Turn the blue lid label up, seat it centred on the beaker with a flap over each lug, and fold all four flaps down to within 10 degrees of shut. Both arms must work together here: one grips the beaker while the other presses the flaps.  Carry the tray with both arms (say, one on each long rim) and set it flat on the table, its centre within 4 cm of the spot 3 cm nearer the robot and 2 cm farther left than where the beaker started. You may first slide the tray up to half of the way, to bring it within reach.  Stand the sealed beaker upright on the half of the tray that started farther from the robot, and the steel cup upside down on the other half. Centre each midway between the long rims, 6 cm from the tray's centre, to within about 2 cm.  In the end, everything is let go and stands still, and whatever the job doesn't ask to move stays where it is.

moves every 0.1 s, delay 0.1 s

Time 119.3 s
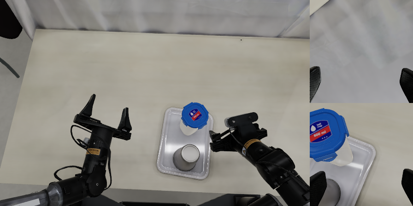C570 R556679296481580557596504527091 L466661311512514598419444518098

R511491506507502501500
R509492505506501501500
R507493504506501501500
R508493504506501501500
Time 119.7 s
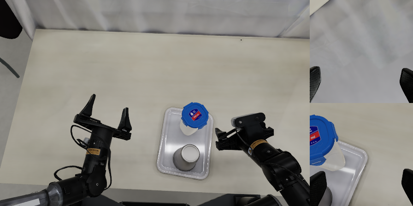C570 R560678298483577562597501526091 L466661311512514598419444518098

R507493504505501502500
R507493504505501502500
R504494503504501502500
R501495502503501502500
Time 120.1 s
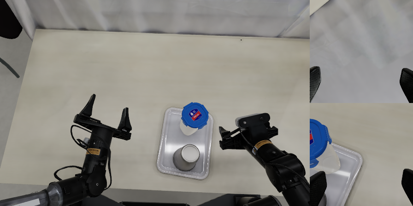C570 R563677299484574565597499525091 L466661311512514598419444518098

R500495501502501502500
R500495501
R499495501
R500495501
R500496501
R499497501
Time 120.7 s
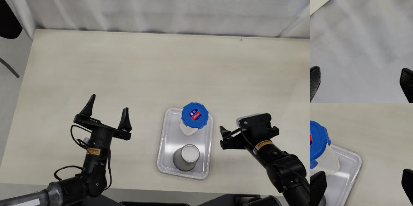C570 R563677299483574566597500524091 L466661311512514598419444518098

R499498500
hold
hold
hold
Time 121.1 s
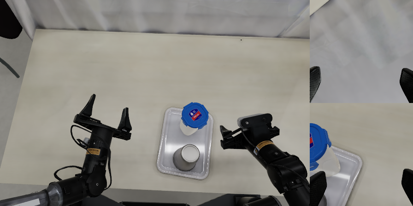C570 R563676299483573566597500524091 L466661311512514598419444518098

hold
hold
hold
hold
